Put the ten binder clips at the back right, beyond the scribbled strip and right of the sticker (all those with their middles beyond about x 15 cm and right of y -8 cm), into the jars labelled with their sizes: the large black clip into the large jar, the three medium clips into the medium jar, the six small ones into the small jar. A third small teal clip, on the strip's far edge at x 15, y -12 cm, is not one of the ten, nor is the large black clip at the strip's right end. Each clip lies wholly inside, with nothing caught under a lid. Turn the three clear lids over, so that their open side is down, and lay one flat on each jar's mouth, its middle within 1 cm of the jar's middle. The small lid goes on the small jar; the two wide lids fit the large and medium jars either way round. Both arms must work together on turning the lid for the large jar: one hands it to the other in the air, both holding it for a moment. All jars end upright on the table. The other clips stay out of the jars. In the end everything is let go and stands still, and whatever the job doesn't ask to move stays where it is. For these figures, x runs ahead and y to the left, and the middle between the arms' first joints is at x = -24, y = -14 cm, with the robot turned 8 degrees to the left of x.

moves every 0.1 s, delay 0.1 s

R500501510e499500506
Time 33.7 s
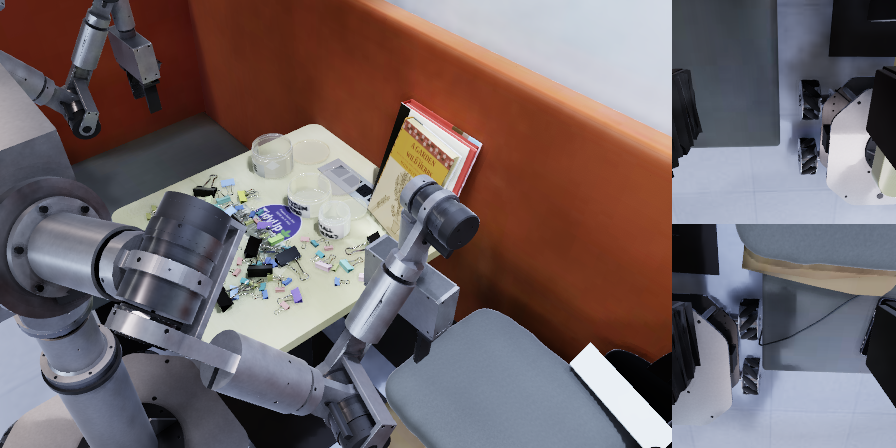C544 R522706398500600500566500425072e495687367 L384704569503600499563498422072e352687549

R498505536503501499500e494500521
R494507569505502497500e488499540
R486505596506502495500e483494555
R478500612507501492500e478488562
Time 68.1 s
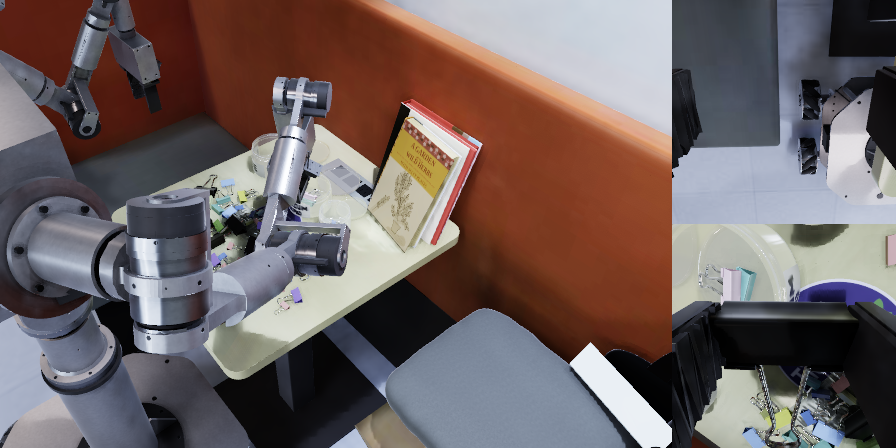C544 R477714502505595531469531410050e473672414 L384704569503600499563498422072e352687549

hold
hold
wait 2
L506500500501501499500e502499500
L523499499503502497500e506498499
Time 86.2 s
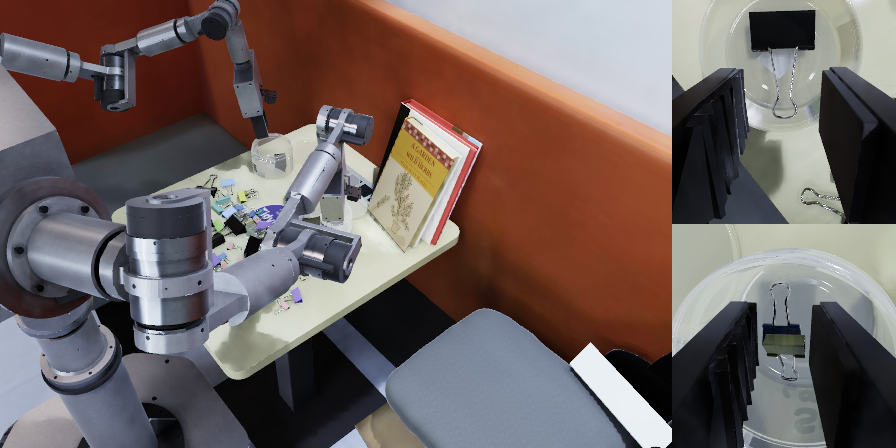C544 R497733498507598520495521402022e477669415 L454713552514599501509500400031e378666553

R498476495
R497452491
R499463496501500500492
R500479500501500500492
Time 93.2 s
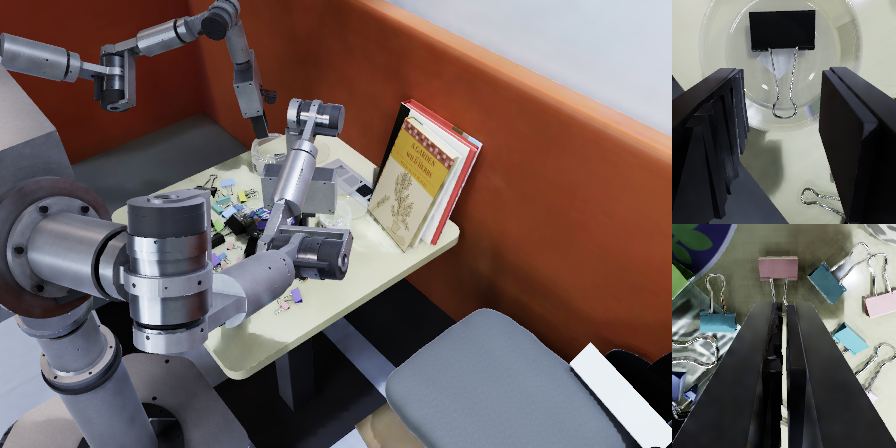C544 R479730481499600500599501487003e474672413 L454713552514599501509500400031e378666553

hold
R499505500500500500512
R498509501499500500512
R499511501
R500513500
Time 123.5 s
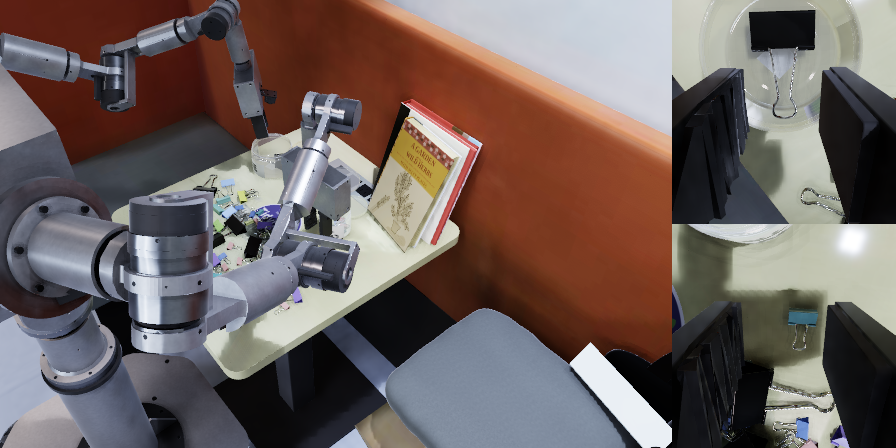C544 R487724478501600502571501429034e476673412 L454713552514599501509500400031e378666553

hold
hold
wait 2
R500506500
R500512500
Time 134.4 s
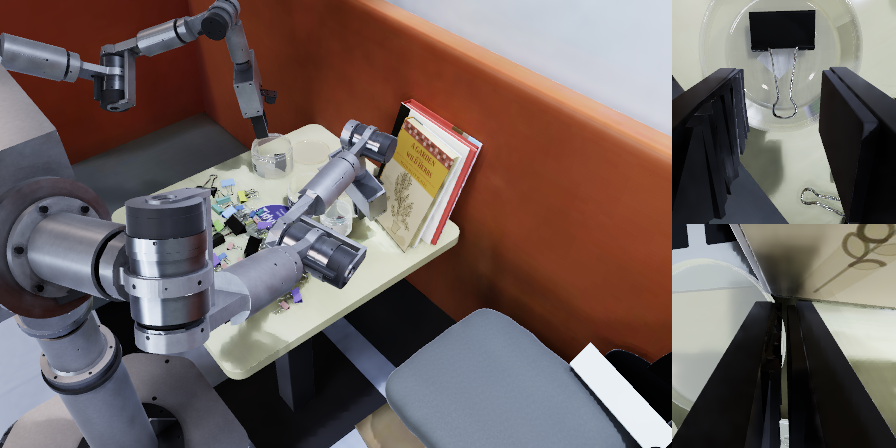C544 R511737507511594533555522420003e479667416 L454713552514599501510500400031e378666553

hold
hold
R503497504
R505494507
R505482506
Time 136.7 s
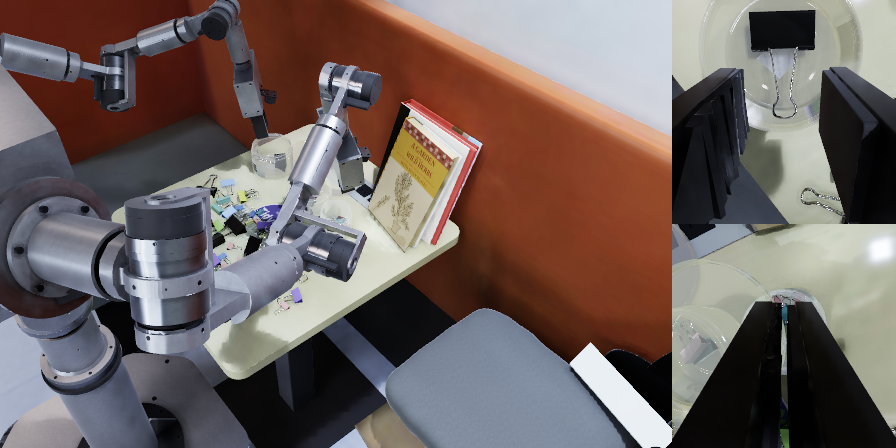C544 R500706492510597523526520406003e478668415 L454713552514599501510500400031e378666553

R475490472497509501498e496511493
R484495483499505501498e497507495
R494499494e499503498
hold
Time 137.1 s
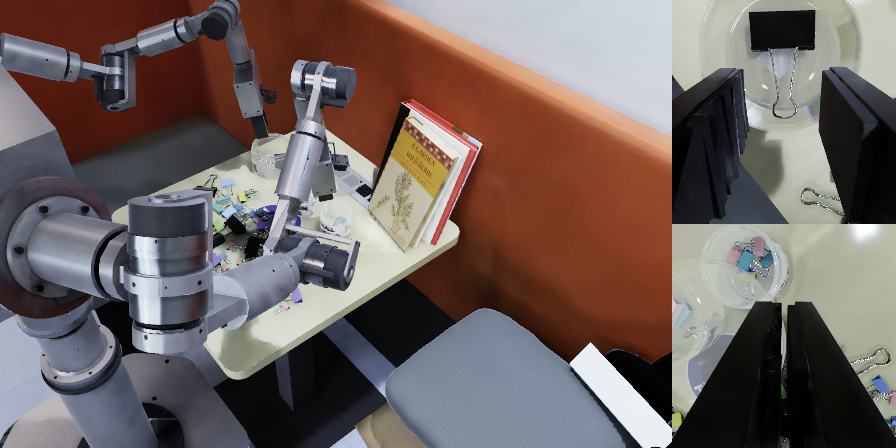C544 R491703483511598519514518403003e477672413 L454713552514599501510500400031e378666553

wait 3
L500501502501500500500e499501500
L502503507504500499500e498502499
L505506512508501497500e496504499
L507508516512502496500e495506498
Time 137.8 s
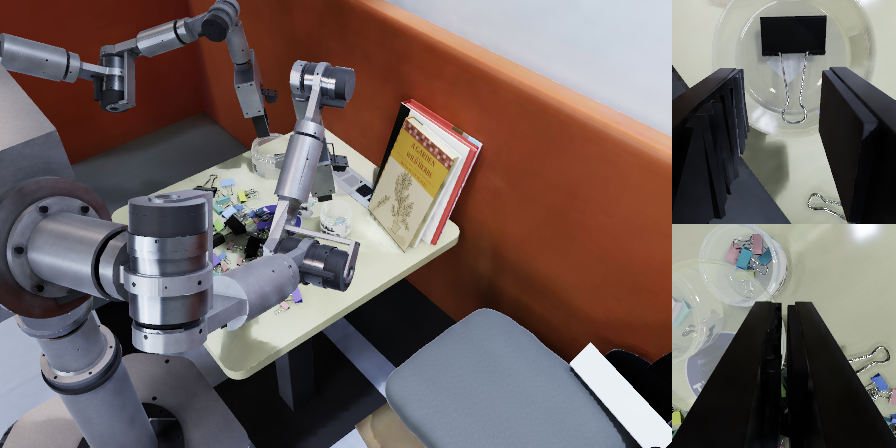C544 R491703482511598519514518403003e477672412 L454713554515599504510502401031e378667553

L509508520516503495500e494508497
L512506522518505494500e493509497
L514504520520507494500e492510496
L517500517522509493500e490511496
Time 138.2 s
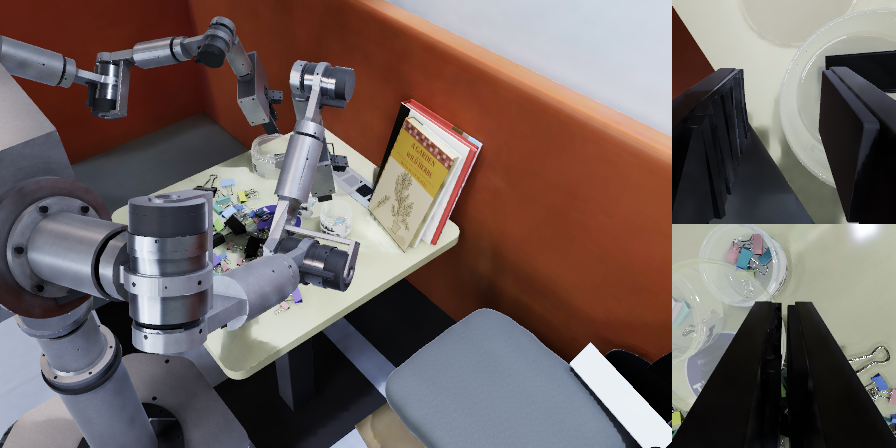C544 R491703482511598519514518403003e477672412 L460716564525592529506528404031e375671551

L520496511524512491500e488512495
L522493502525515491500e486514495
L522490489524517491500e487513494
L523486478523520490500e486513494
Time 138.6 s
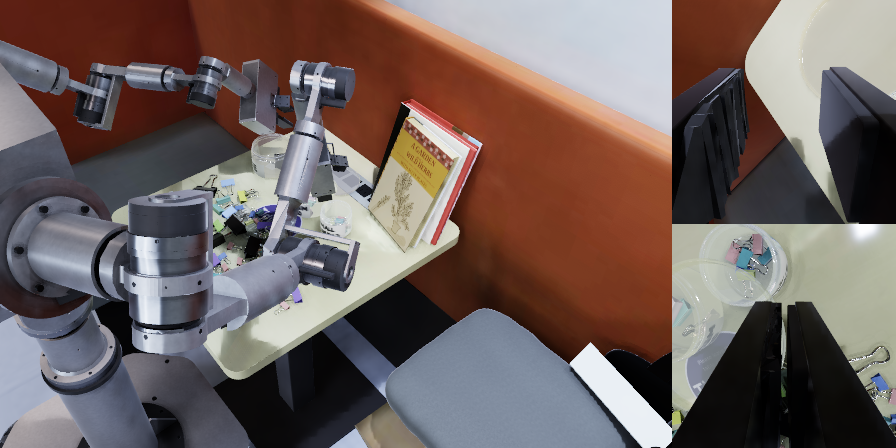C544 R491703482511598519514518403003e477672412 L470713567546572552494561421031e370676549

L521487464523522492500e485514493
L518487452522523492500e486513491
L514488440520524491500e485513492
L508490431518525492500e485512492
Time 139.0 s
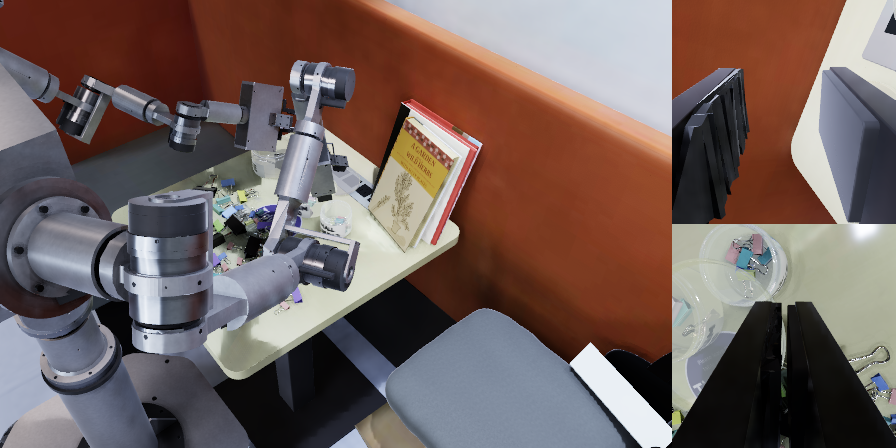C544 R491703482511598519514518403003e477672412 L479705549573544552483586451031e364681546

L502492425517525493500e485511492
L496493425515523493500e487510492
L490496426513522494500e487509493
L486497430511520494500e488507494
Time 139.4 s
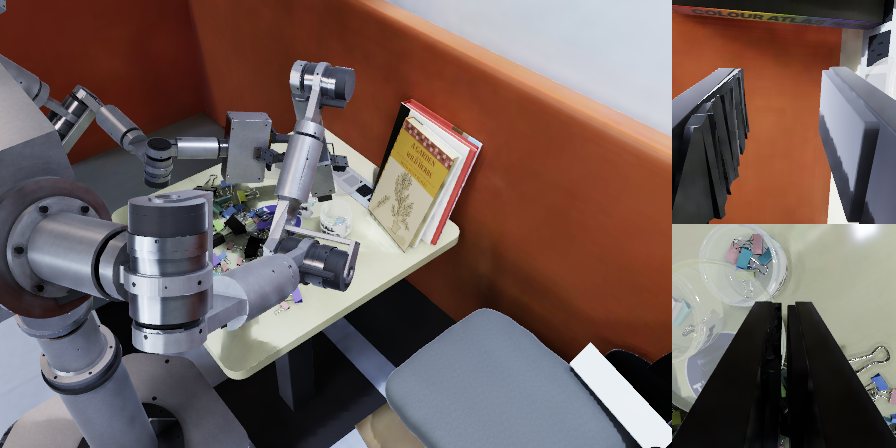C544 R491703482511598519514518403003e477672412 L480701517593524529481596481031e358686543

L484499440508517495500e490506495
L485499452507514497500e492505496
L488500465505510498500e494504496
L493500480502505498500e497502497
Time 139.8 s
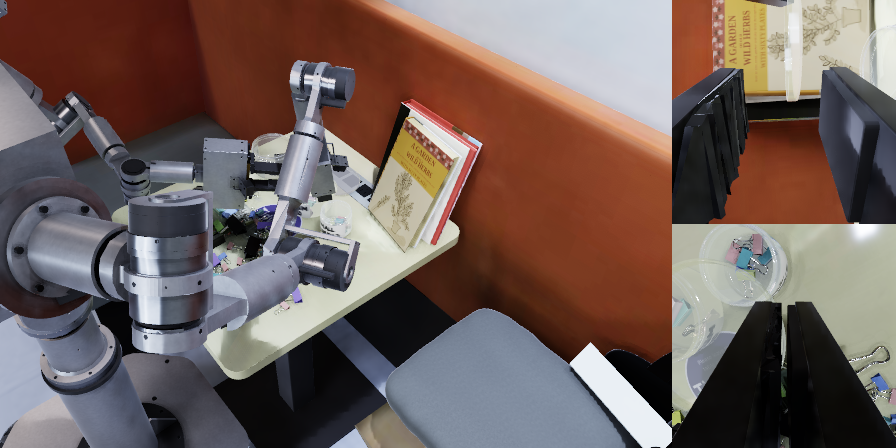C544 R491703482511598519514518403003e477672412 L474700492599515508485599498031e354688541

L497500493e499501499
hold
hold
hold
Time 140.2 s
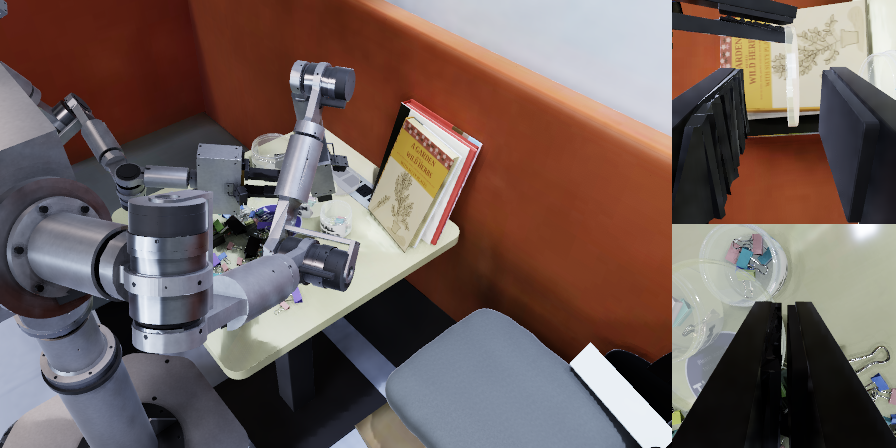C544 R491703482511598519514518403003e477672412 L473700489599514505486599499031e354689540

hold
L511503501e507498498
L532508504498500499500e520495494
L535507505497500499500e522494493
L517502503e511497496
L503500501
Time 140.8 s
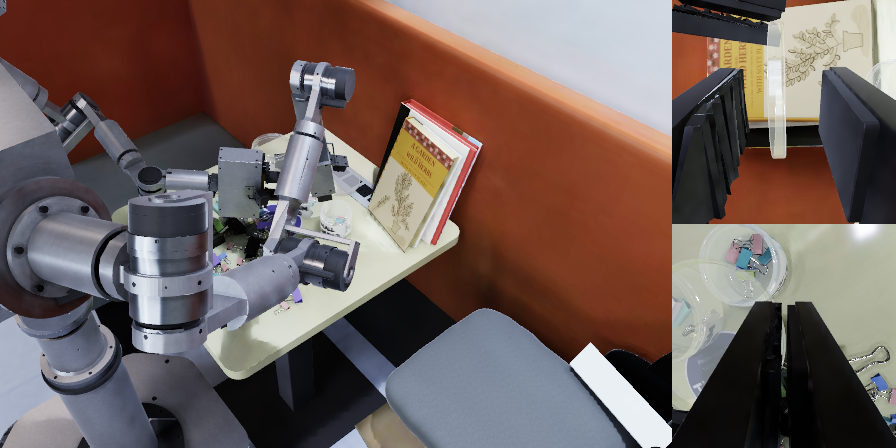C544 R491703482511598519514518403003e477672412 L482703490599513505487599497031e359687538

hold
hold
hold
L500500500500500500470
L500500500500500500470
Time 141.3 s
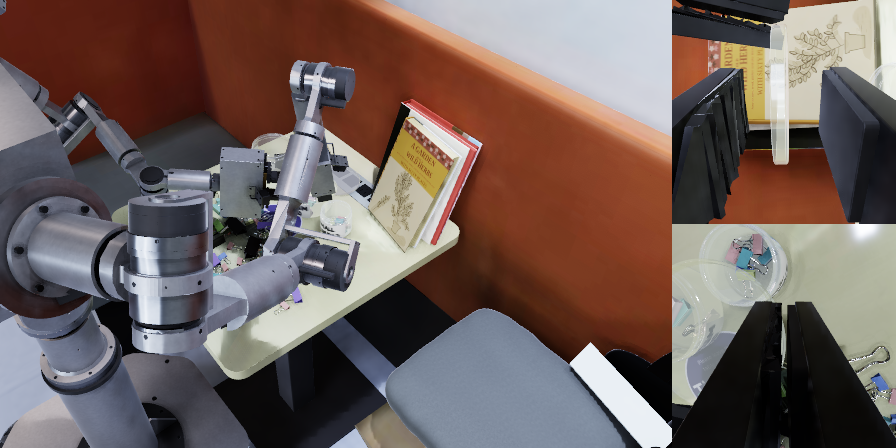C544 R491703482511598519514517403003e477672412 L483703490599513504487599497019e359687538

L500500500500500500495
L500500500500500500496
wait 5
R500500500500500500514
R500500500500500500509
hold
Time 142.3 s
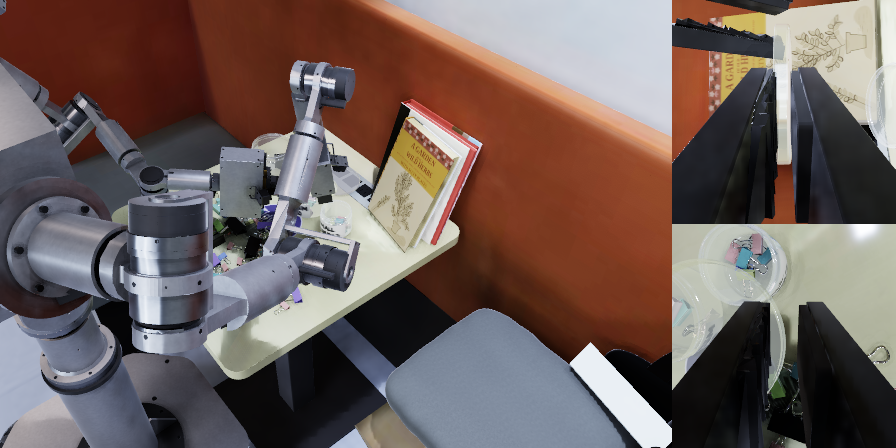C544 R491703482511598519514517402012e477672412 L483703490599513504487599497006e359687538

hold
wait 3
R499485497
R497470494
R501462488500500499518
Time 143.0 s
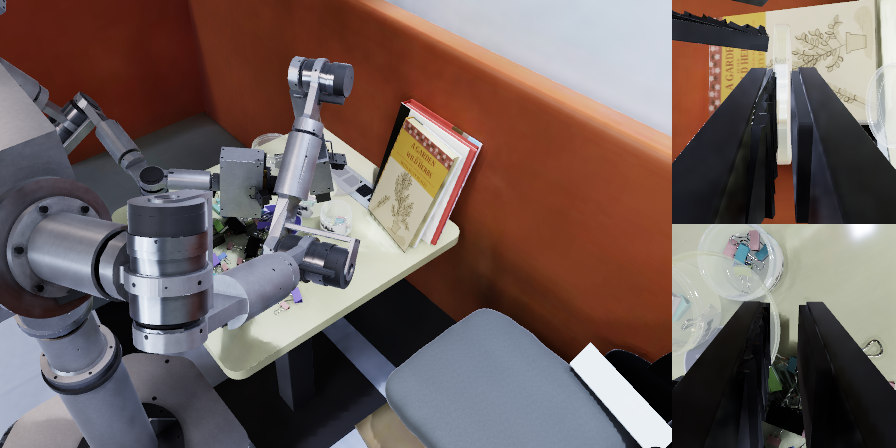C544 R490699481511598518514517402012e477671413 L483703490599513504487599497006e359687538

R504458482500500499518
R505456481
R506456481
R504475491
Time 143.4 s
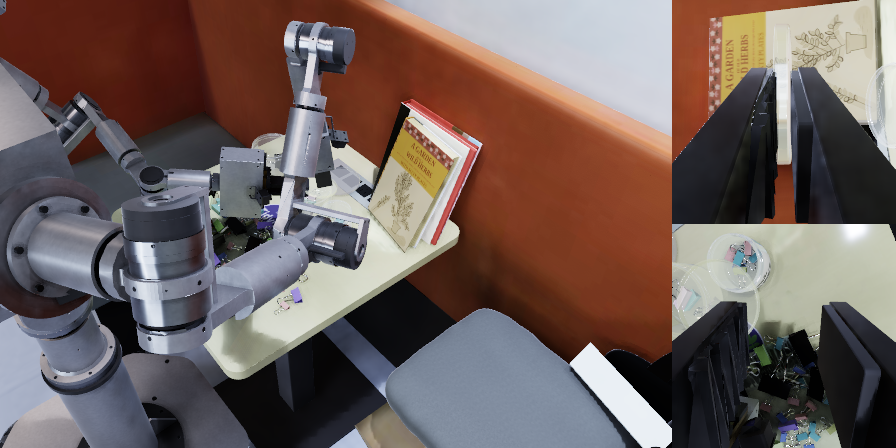C544 R491681473511598518514516402030e481664417 L483703490599513504487599497006e359687538

R501494499
Re507499497
Re509499497
Re508499497
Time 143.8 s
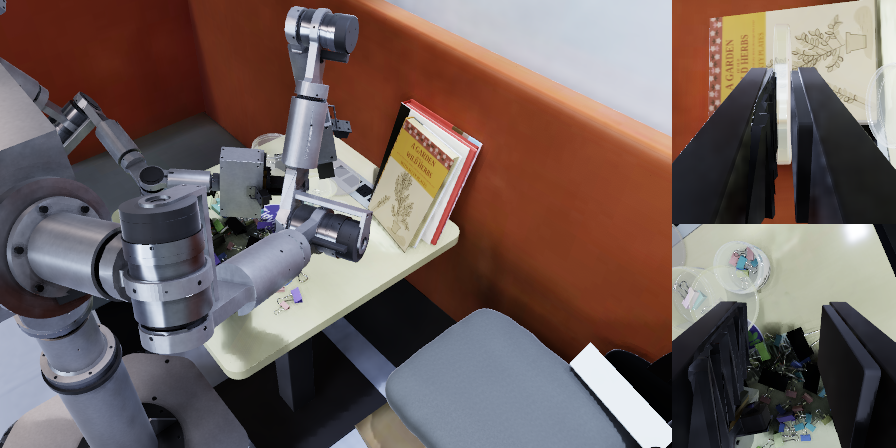C544 R492676472511598519514517403030e482661419 L483703490599513504487599497006e359687538

Re507499498
Re507499498
L501500500499499500496e500500499
L501500501497499500496e500500499
L501500500495499500496e499500500
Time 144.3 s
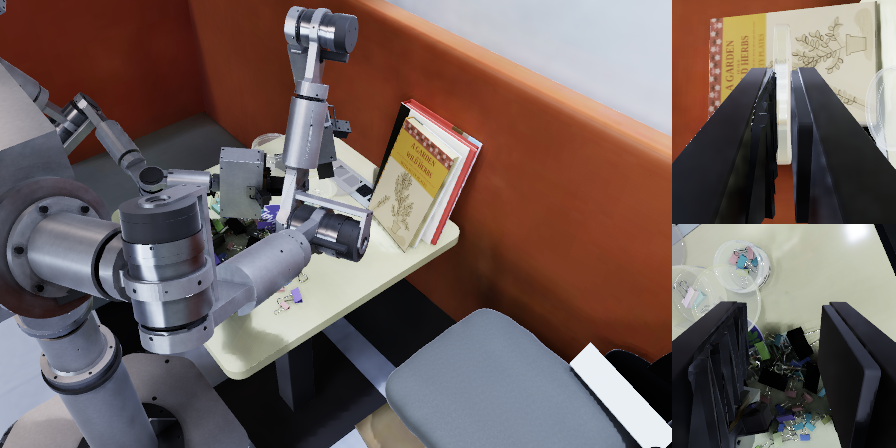C544 R491676472511598519514517403030e482661419 L483702489599513504487599496006e360687538

L501501502492498500496e499501499
L501502502489498500496e499501499
L502502502487498500496e499501499
L502502502485497501496e500501498
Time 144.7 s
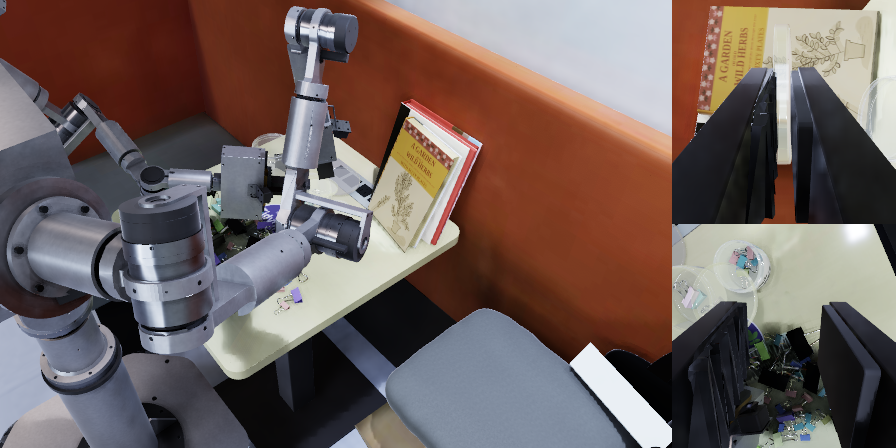C544 R491676472511598519514517403030e482661419 L484703490599514505488597481006e359687537

L502502503483497501496e500501498
L502502502481497500496e499501497
L503503503480495501496e500502496
L503503503478495501496e500502496
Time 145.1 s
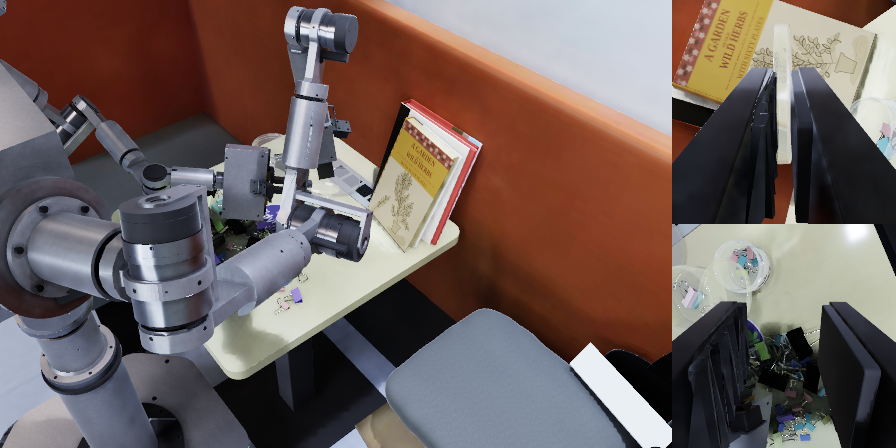C544 R491676472511598519514517403030e482661418 L485704491599516505488588455006e359688537

L503503503476495500496e499502497
L503504503475494501496e499502496
L503504503474494501496e499502496
L503504503473494500496e499502497
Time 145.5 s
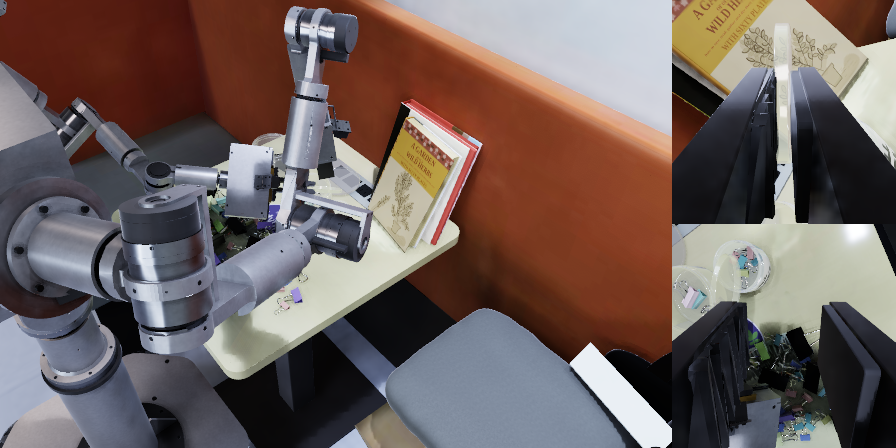C544 R491676472511598519514517403030e482661418 L486705492598520506491569428006e359689535

L502504503473493500496e499502496
L502504503472493501496e499502496
L503505503471493501496e499502496
L503505503471492500496e499502495
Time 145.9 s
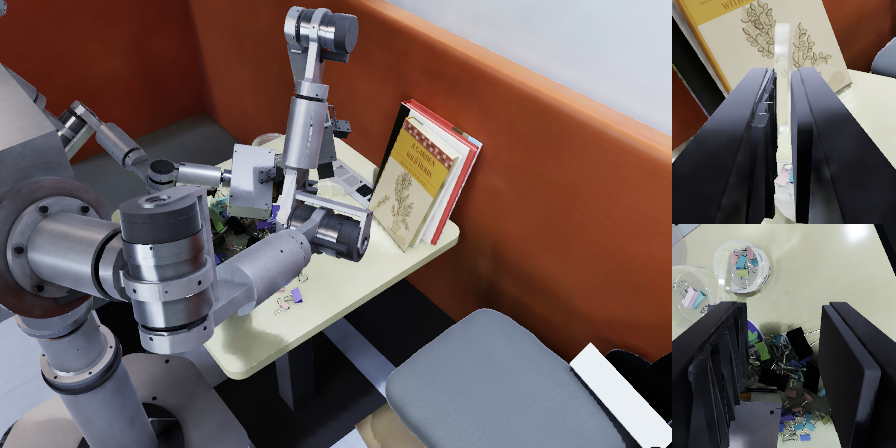C544 R491676472511598519514517403030e482661418 L487707493597524507500526404006e358689533

L502505502471492500496e499502495
L502505502471492501496e499502496
L502505503471492501496e499502496
L502504502471491500496e498502495
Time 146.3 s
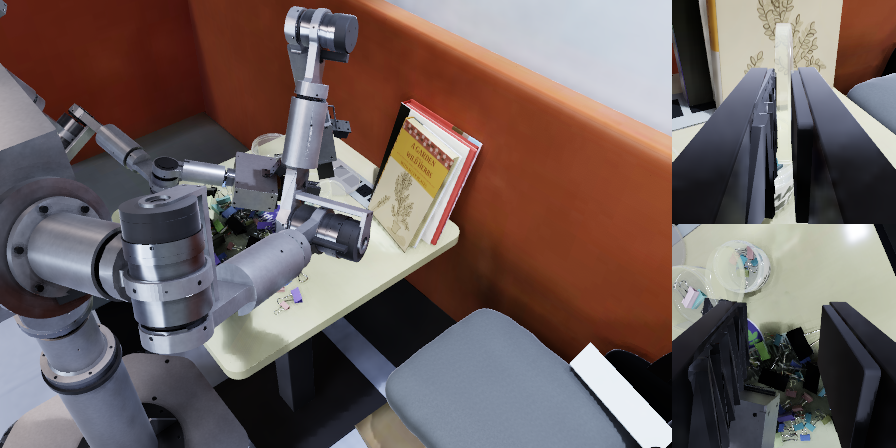C544 R491676472511598519514517403030e482661418 L488710494596528506512481403006e358690531

L502505502472491500496e499502495
L501505502473492500496e499502496
L501505503473491501496e499502496
L501505502474491501496e499502495
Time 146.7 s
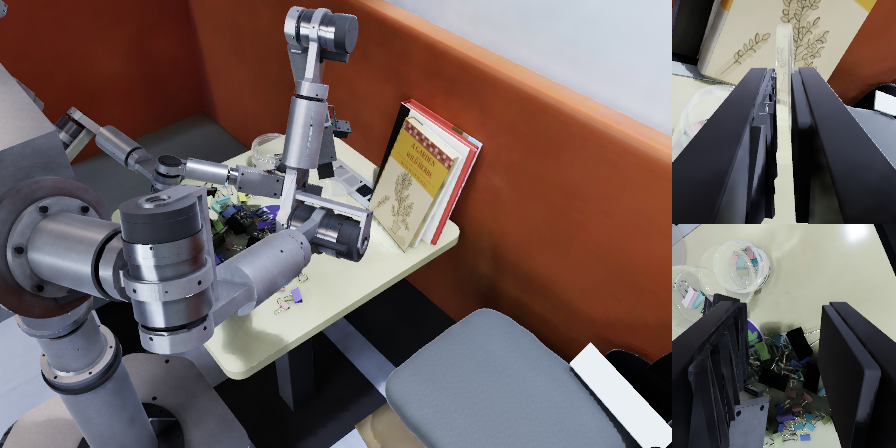C544 R491676472511598519514517403030e482661418 L489712495595531506524442422006e357691530

L501504501475492500495e499502496
L501504501476492500496e499501496
L501504501478492501496e499501496
L501504501479493501496e499501496
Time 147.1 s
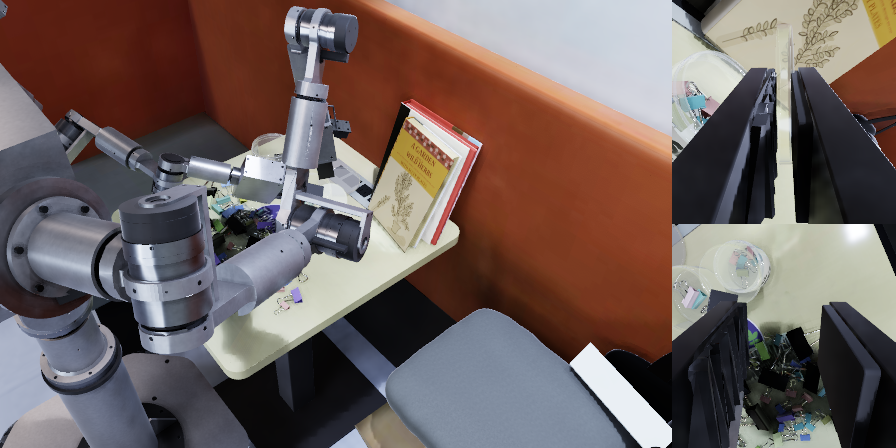C544 R491676472511598519514517403030e482661418 L489713495594534505532417454006e357692528

L501504501481493500495e499501497
L500504501483493500495e499501497
L500503500485495500495e499501497
L501503501487495501496e499501498
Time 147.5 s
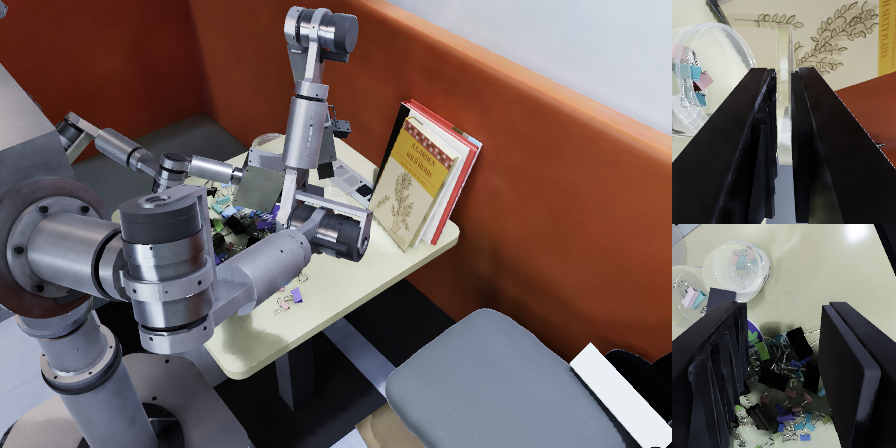C544 R491676472511598519514517403030e482661418 L489715495593535505536408482006e356692527

L500503501489495501495e500500498
L500502500491497500495e499501499
L500501501494498500495e499501499
L500501501496498500495e500500499
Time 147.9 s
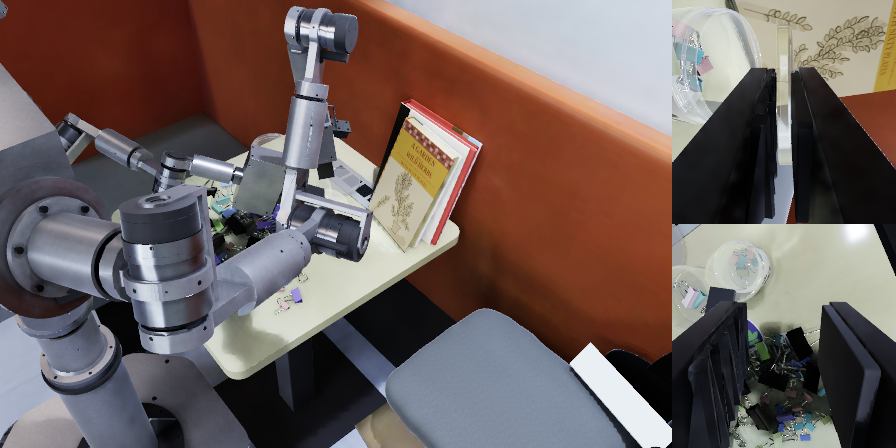C544 R491676472511598519514517403030e482661418 L490715495593536504537407499006e356692526

Le500500499
hold
hold
hold
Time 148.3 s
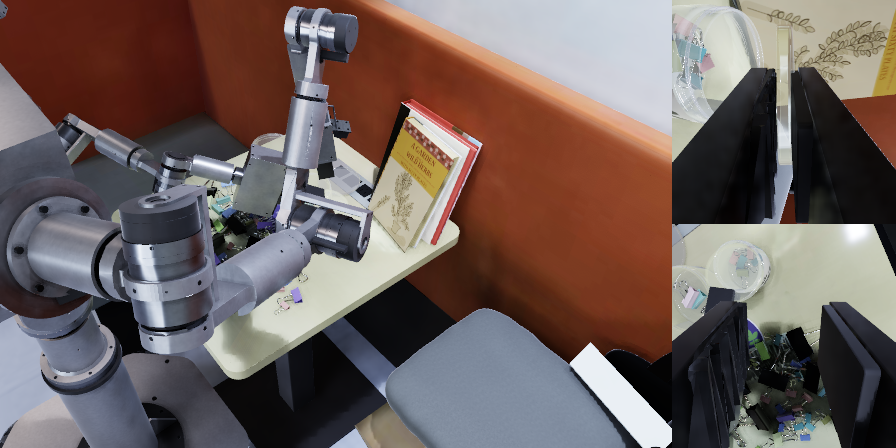C544 R491676472511598519514517403030e482661418 L490716495593537504537407502006e356692526

hold
L500506502
L499512504501501501496
L499510504
L500509502e492506484
L500510500e490508478
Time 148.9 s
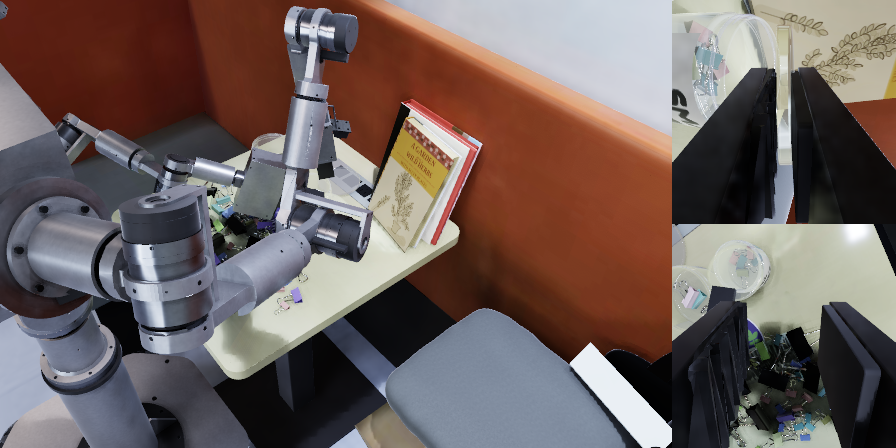C544 R491676472511598519514517403030e482661418 L490719497593537504537407500006e355693526

L499507500499499500540
L500502500500499500540
L500501500500500500536
L500500499499500500517
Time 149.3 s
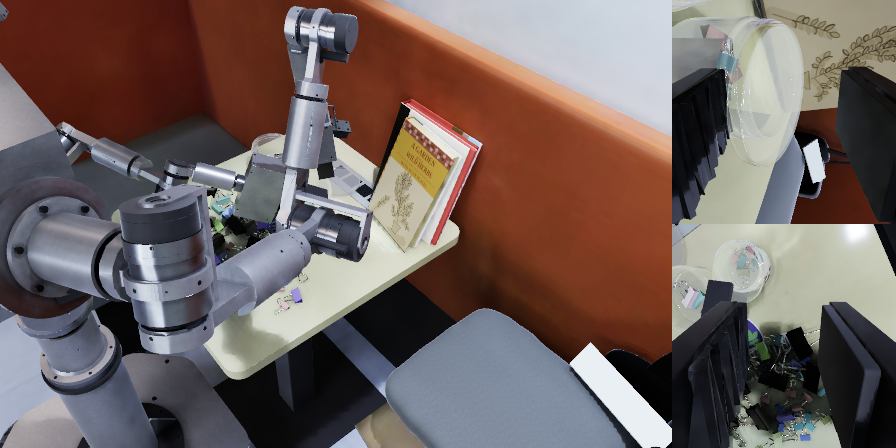C544 R491676472511598519514517403030e482661418 L489722497593537504537407501052e353695521

hold
hold
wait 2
L494501500
L488502500
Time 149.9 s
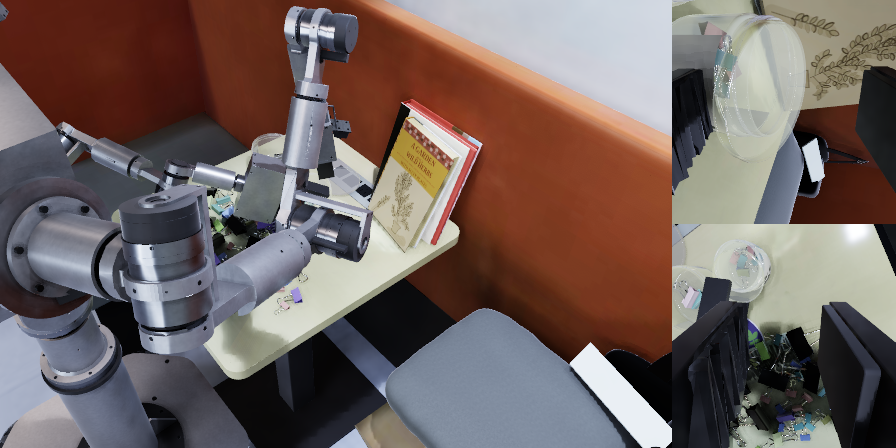C544 R491676472511598519514517403030e482661418 L489722496593537504537407501063e353695520

L486502499
L487502500
L493494500
L498486500e499500500
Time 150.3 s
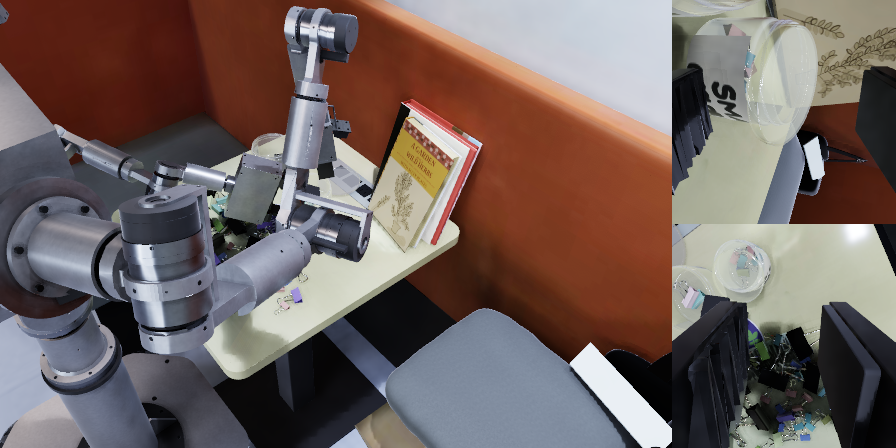C544 R491676472511598519514517403030e482661418 L484722497593537504537407502063e348696521

L506489500
L512497500
L513498501
L513498501
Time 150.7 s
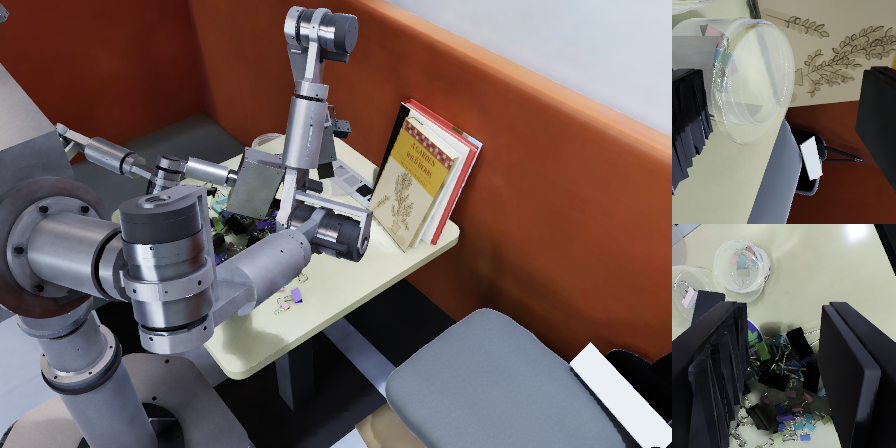C544 R491676472511598519514517403030e482661418 L486719497593537504537407501063e350695521

L514498500
L513498500
L501499500
L490499500
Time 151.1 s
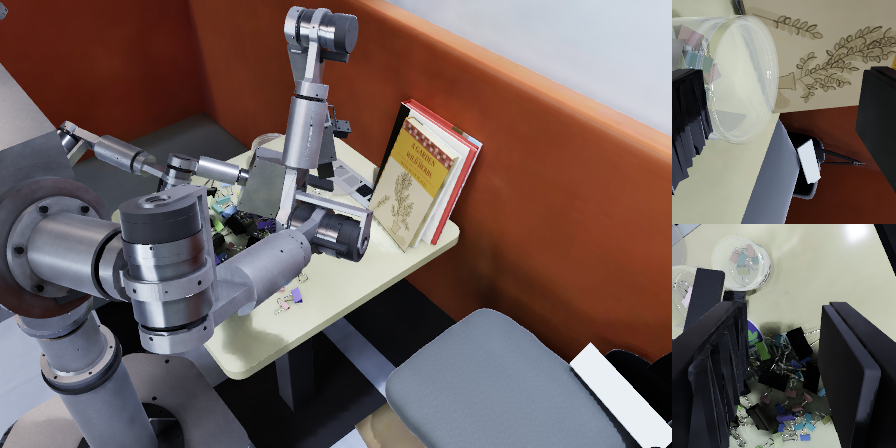C544 R491676472511598519514517403030e482661418 L492718497593537504537407501063e355694521

L492500499
L486480499500500500460
L476458499500500500460
L485472498500500500478
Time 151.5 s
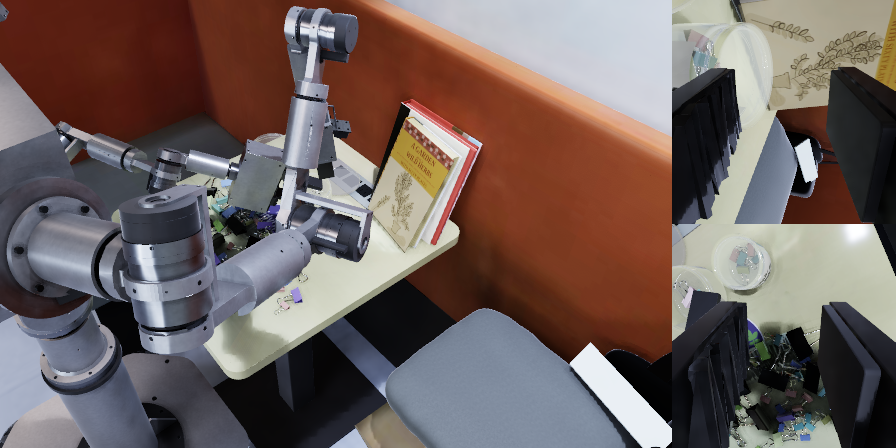C544 R491676472511598519514517403030e482661418 L487714497592538505538407502037e352695521

L497493498500501499489e502498509
Le502498508
hold
hold
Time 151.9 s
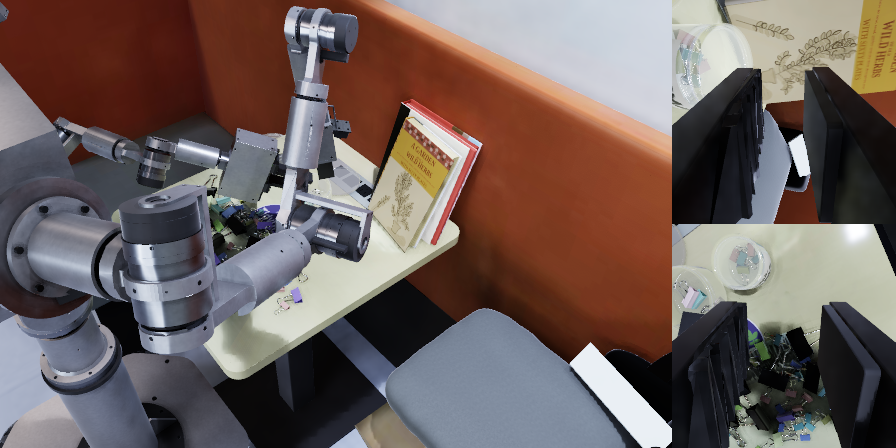C544 R491676472511598519514517403030e482661418 L483708497593537505537407501017e350695525

hold
hold
hold
L502499503500499502500e505498502
L505499512502497506500e517493509
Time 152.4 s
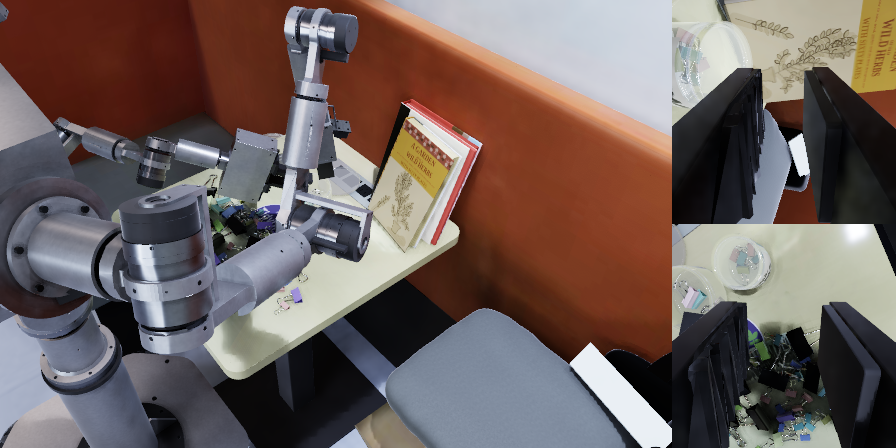C544 R491676472511598519514517403030e482661418 L483708497592538505538407501017e352694526

L507497520505496510500e528486517
L506494523506496513500e535480520
L502493521507497514500e535477520
L499491518507498512500e530478517
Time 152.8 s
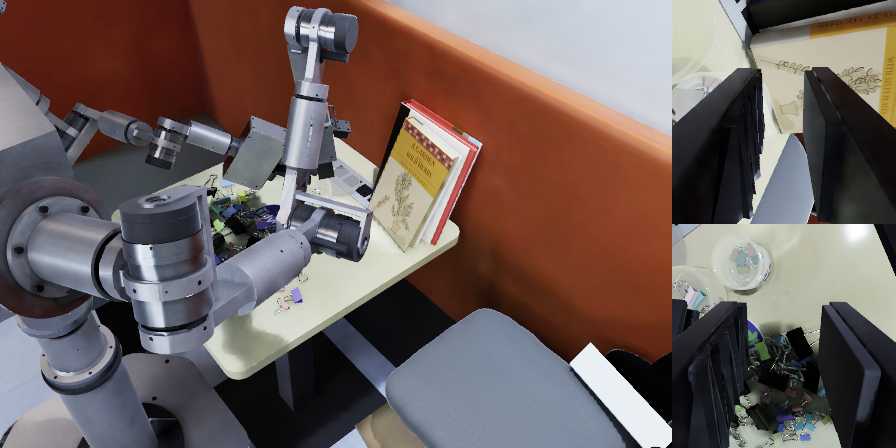C544 R491676472511598519514517403030e482661418 L485708506584553514554416498017e362688531

L499493510505500507500e518485511
L500496503e507494504
hold
hold
